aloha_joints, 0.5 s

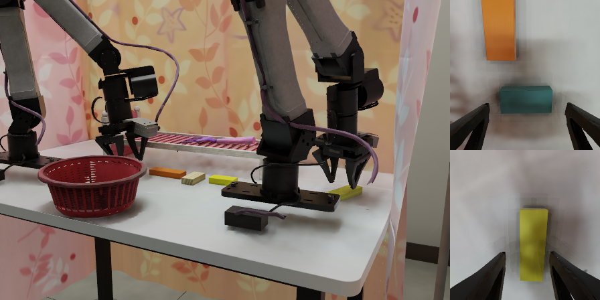R joints -27 70 27 -36 -3 -4, 177 -389 35, 18 -4 -98, -37 -93 -3, 45. L joints -51 83 37 -35 7 39, 131 110 38, -1 -20 -98, -100 2 0, 76. Camera -689 -517 269, 89 40 -20, 41 -91 1
[-0.899, 1.450, 0.643, -0.607, 0.130, 0.679, 0.85, -0.466, 1.230, 0.466, -0.627, -0.049, -0.076, 0.50]

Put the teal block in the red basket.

[-0.899, 1.450, 0.643, -0.607, 0.130, 0.679, 0.86, -0.468, 1.217, 0.466, -0.619, -0.013, -0.057, 0.50]
